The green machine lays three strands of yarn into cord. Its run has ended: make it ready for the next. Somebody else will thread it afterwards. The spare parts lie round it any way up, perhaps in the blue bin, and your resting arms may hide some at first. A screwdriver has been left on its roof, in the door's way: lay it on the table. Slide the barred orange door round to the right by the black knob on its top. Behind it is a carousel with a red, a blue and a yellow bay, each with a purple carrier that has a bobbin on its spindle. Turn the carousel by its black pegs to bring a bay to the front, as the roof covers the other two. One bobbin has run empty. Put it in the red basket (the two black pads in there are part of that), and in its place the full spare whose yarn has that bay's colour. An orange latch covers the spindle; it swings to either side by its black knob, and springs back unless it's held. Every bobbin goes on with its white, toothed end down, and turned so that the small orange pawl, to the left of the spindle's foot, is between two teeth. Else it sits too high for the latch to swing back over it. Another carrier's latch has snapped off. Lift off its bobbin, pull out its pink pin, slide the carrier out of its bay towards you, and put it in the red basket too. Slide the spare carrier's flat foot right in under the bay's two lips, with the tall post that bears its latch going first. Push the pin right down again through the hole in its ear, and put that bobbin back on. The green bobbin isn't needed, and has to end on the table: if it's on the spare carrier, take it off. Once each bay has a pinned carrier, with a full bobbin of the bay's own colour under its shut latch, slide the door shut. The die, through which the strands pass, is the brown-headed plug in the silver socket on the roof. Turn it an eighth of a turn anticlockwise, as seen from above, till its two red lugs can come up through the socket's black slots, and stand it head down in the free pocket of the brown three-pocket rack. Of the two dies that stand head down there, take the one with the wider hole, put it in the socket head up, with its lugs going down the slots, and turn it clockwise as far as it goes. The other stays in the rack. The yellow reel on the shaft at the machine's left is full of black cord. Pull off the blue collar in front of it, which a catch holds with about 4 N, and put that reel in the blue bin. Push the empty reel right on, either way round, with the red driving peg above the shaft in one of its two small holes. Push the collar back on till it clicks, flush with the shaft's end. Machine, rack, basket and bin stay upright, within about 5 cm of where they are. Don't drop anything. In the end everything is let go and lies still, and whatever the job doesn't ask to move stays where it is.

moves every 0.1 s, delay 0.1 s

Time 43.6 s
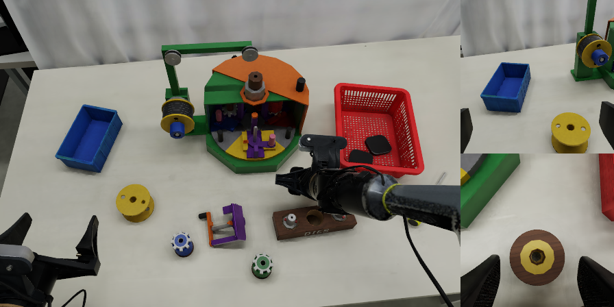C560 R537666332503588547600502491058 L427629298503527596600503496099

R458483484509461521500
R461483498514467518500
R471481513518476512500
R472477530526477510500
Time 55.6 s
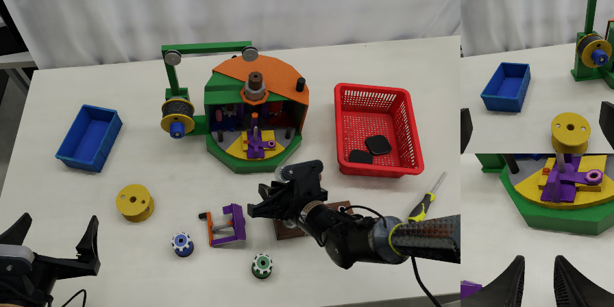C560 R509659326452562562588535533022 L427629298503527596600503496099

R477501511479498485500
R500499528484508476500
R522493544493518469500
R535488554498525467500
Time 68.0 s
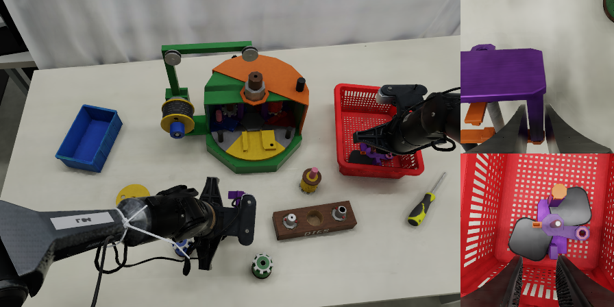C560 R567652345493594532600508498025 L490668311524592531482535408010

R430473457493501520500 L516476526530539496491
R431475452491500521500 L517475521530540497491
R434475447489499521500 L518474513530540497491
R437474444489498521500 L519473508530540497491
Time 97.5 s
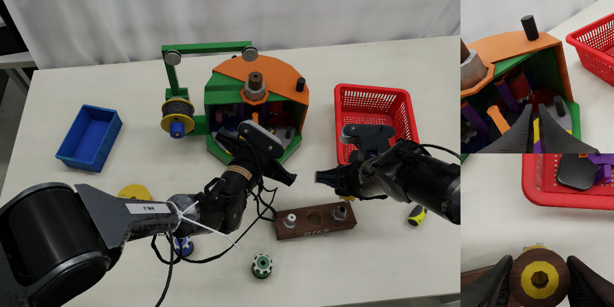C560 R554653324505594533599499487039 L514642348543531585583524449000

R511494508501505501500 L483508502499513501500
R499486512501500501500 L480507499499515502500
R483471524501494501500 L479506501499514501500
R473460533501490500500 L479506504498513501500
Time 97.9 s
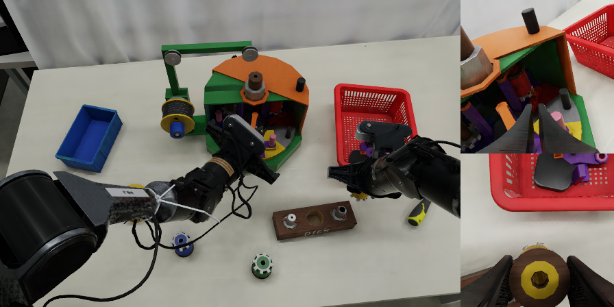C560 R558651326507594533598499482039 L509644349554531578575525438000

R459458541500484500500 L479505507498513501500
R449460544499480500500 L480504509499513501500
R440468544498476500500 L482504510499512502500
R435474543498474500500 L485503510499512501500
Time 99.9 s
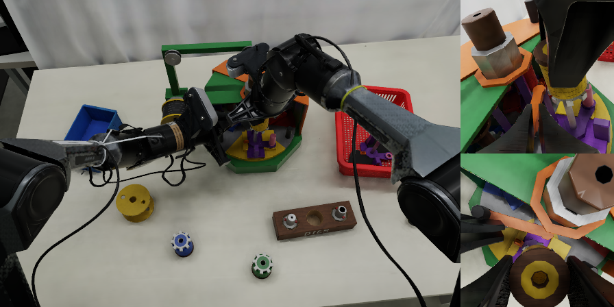C560 R508641357485595529586499550039 L498645358578533553546525415000

R497496501
R498497501
R499498501
R499498500
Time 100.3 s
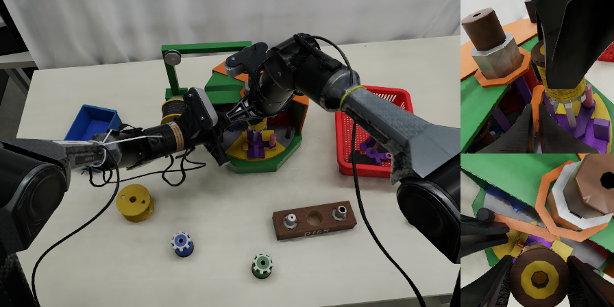C560 R507641357484594529586499550039 L498645358578533553546525415000

hold
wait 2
R500500501499498501500
R500500502498496502500
R501501501499497501500
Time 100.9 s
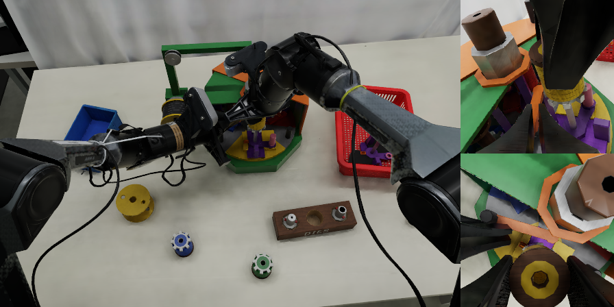C560 R506640357482594529585501552039 L498645358578533553546525415000

R503503501
R504506500
R504508500
R504511500
R504513500
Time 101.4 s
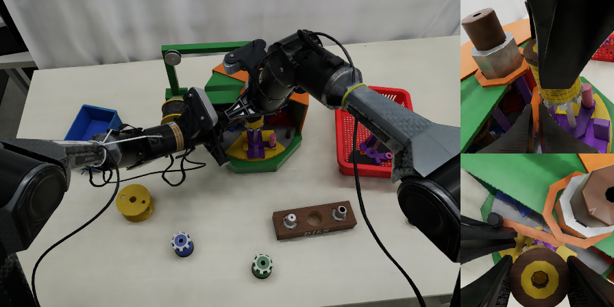C560 R506639358480594529585502553039 L498645358578533553546525415000

R504514500
R504514500
R504512499
R505510499
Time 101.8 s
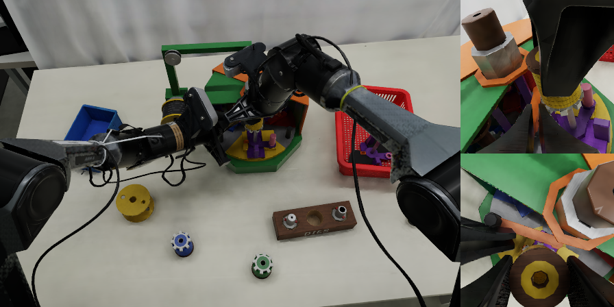C560 R506641358480594529585502553039 L498645358578533553547525415000

R505508499
R504508499
R505508499
R505508499
R504507499
R504507499
R504506499
R503506499
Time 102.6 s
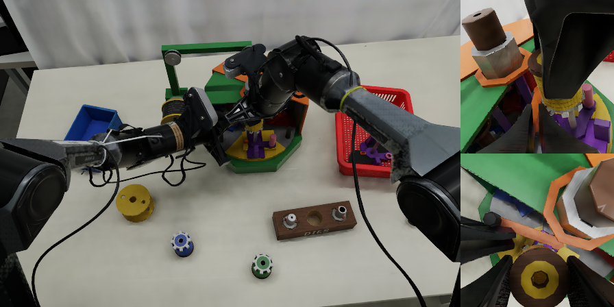C560 R506642358480594529585502553039 L498645358578533553547525415000

R503505500
R503505500
R503505500
R503504500
R502504500
R502504499
R502504500
R502504500
R502503500
R502503499
R502503500
R502503500
R502503500
R502503500
R502503500
R502503499
R503508499
R503513498
R503520498
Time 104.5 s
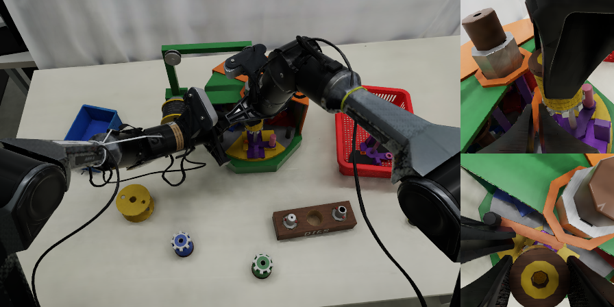C560 R506642358480593529585502553039 L498645358578533553547525415000

R503528498
R502533499
R502538499497500498500
R503542497495500497490
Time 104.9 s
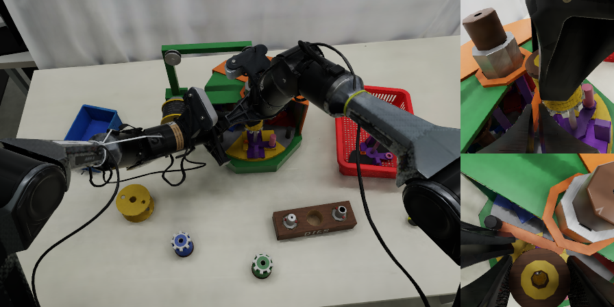C560 R505642359477591534585502553040 L498645358578533553547525415000

R504545495493500496504
R504541495494500496500
R504538495494500496500
R504538495494500496500
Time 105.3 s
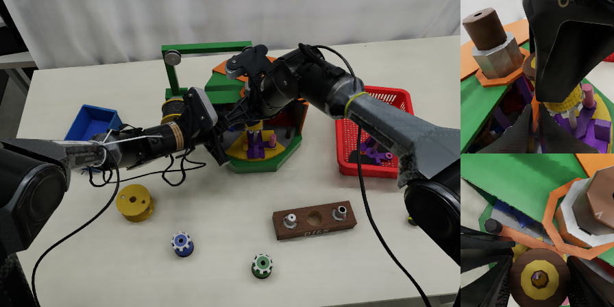C560 R505642359476590535585502553039 L498645358578533553547525415000

R504538495494500496500
R504538495494500496500
R504538495493500496500
R504539495493500496500
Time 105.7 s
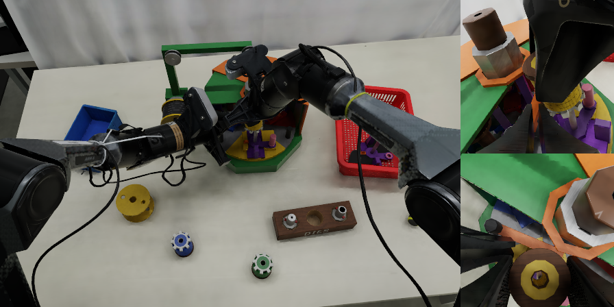C560 R505642359476590535585502553039 L498645358578533553547525415000

R504538495493500496500
R504538495493500496500
R504538495494500496500
R504538495493500496500
R504538495493500496500
R504538495493500496500
R500500500500500500500
hold
R501511499
R501512498
R503512497496500497500
R504512495494500496500
R506512492492500495500
R507511491490500494500
R507511491491500495500
R507512491492500495500
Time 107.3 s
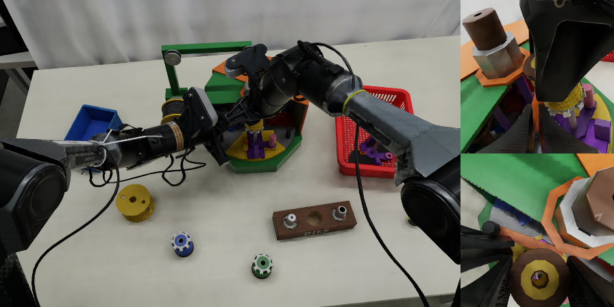C560 R506644359478592532585502553039 L498645358578533553547525415000

R501507492495499497500
R500500500500500500500
R500500500
hold
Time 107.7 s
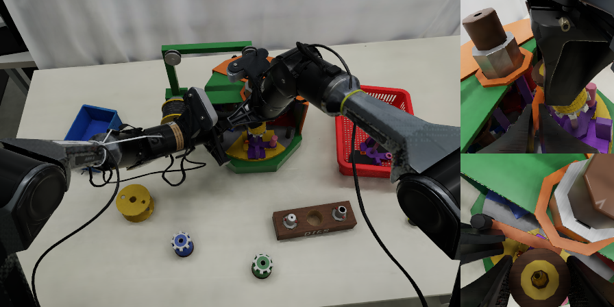C560 R506645359479593530585502552039 L498645358578533553547525415000

hold
hold
R501501498
R501501498
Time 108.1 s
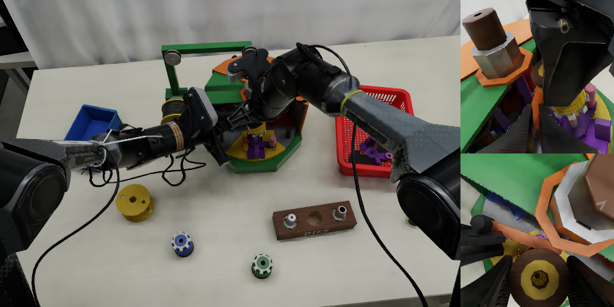C560 R506645359479593531585502552039 L498645358578533553547525415000

R500494497499498497500
R499488496499496495500
R499481495498498497500
R499475494497499499500
R497477496
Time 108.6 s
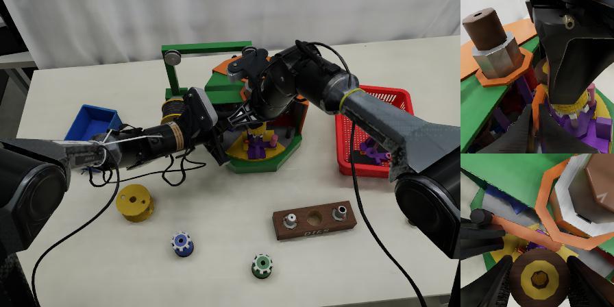C560 R507645358482595527585502552040 L498645358578533553547525415000

R496479499501499501490
R495479501502499501490
R495479501503499502504
R495479502503499502500
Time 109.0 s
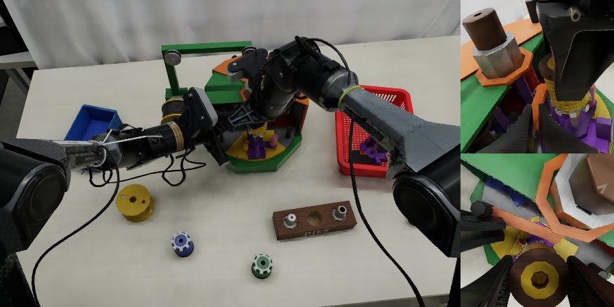C560 R508645357483595525585502552039 L498645358578533553547525415000

R494480502503499502500
R495482502503499502500
R495486501503499502500
R496490501503499502500
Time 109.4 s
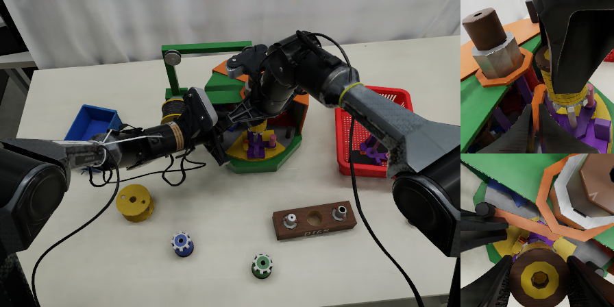C560 R508642357483596524585502553039 L498645358578533553547525415000

R496493501502500502500
R496495501
R496497501
R497497501
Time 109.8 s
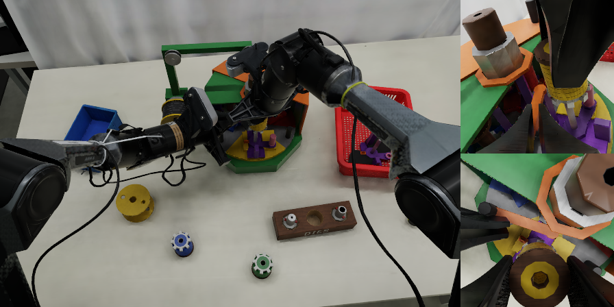C560 R508641357483595525585501553039 L498645358578533553547525415000

R497498501
R498498501
R498499502
R499499501
hold
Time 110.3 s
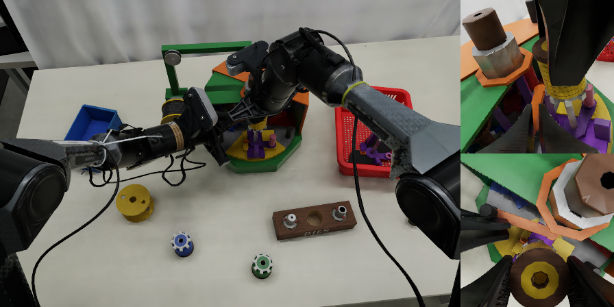C560 R507640357482595526585501553039 L498645358578533553547525415000

hold
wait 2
R500502500502501499500
R500502501505502499500
R501503501506502498500
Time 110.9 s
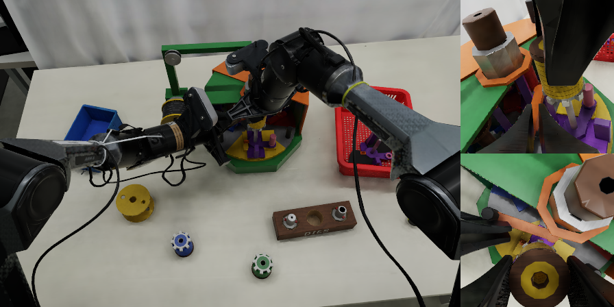C560 R507640357482594527585501552039 L498645358578533553547525415000

R503505502507502497500
R504504502505502497500
R504503502502501498500
R504503501
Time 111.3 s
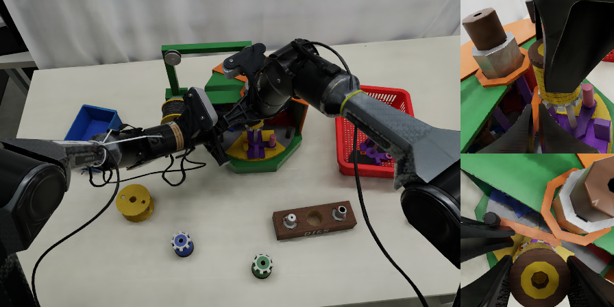C560 R506640357483593533586497551039 L498645358578533553547525415000

R504503500
R504503500
R503503500
R503502500
R502501500
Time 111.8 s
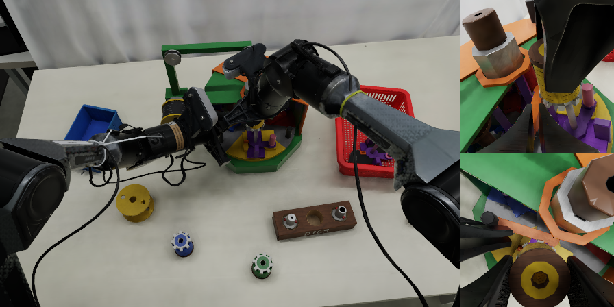C560 R506641358484593534586497551039 L498645358578533553547525415000

hold
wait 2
R502501500496500499500
R502501500493501499500
R502501499490500499500
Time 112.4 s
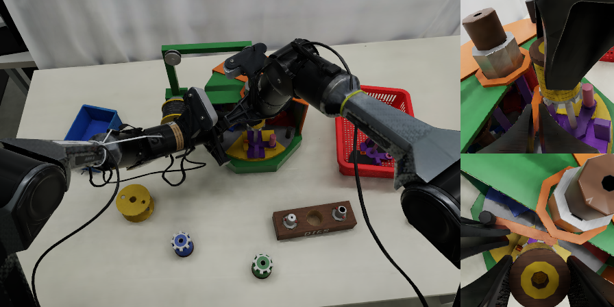C560 R507640358485593533586496550039 L498645358578533553547525415000

R500503496487500499500
R498504495490499500500
R498505495493499500500
R497505496496499500500
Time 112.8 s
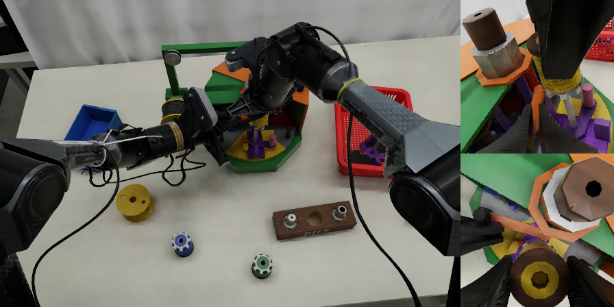C560 R508639358486596525586499550039 L498645358578533553547525415000

R497505498
R497504498
R497504498
R497504499
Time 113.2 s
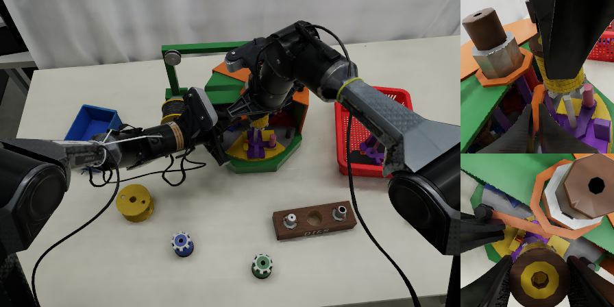C560 R508639357486596523586500550039 L498645358578533553547525415000

R498504499
R498504500
R499504501
R499503501
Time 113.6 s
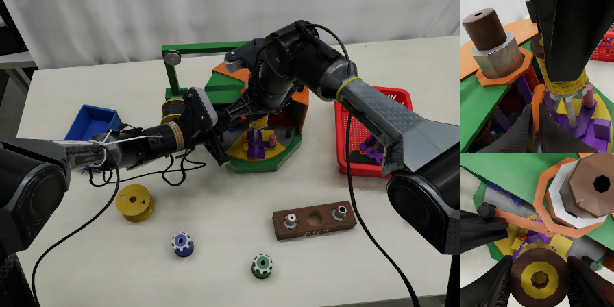C560 R508639357486596522586501550039 L498645358578533553547525415000

R499503501
R499503501
R499503501
R499503501
R499503501
R499503501
R499503501
R499503501
R499503501
R500496500501501501500
R502489499
R513493495502509500500
R524498490501516499500
R541509480502526499500
R554516475503532498500
R556529470504532499500
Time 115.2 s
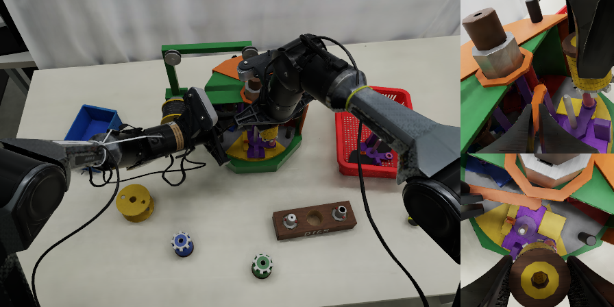C560 R516644352492597522594500535039 L498645358578533553547525415000

R553538468505529499500
R544539466505524501500
R538535465505519502500
R525529477505513502500
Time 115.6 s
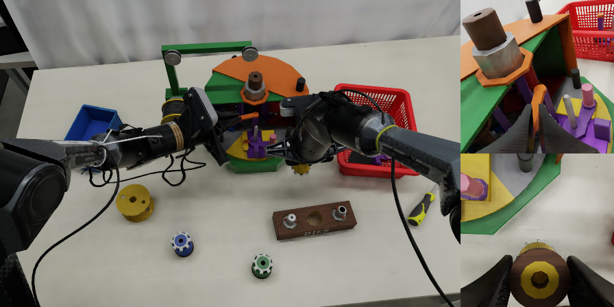C560 R533659339502597523600497504039 L498645358578533553547525415000

R514526488505508502500
R506517498505504502500
R503514501503501501500
R503507501
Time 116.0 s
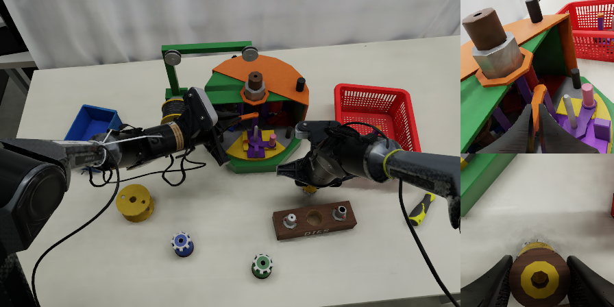C560 R537669335502596526600499495039 L498645358578533553547525415000

R503502500
R504499500
R504499499
R504499499
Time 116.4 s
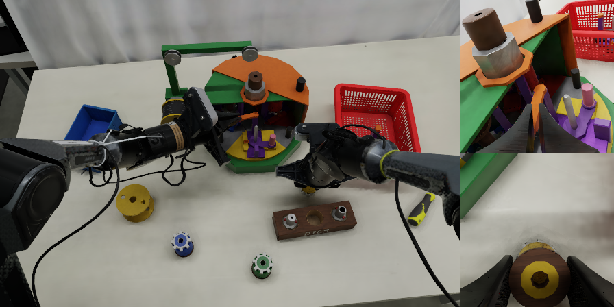C560 R537670335501596527600500496039 L498645358578533553547525415000

R504499499
R504499498
R503499498
R503499498
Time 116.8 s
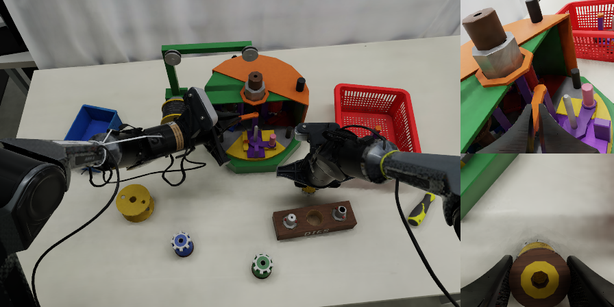C560 R537670335502596527600499496039 L498645358578533553547525415000

R502499498
R502499498
hold
hold
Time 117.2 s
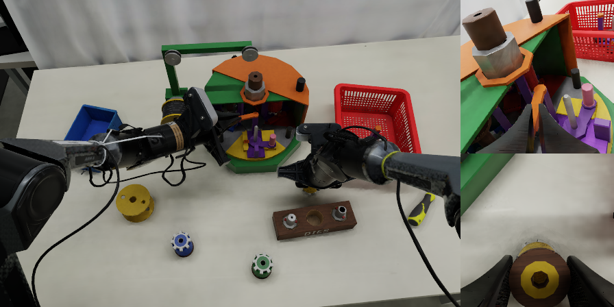C560 R538670335502596527600499496039 L498645358578533553547525415000

hold
hold
R499499501500500500524
R499499501501500500524
R499499501501500500514
